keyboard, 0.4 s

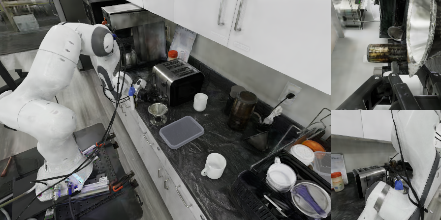R -19 633 784, 86 -1 -51, 0 100 -2, 34. Camera 719, -1 66 75, 100 1 0

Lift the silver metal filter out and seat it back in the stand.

> x34
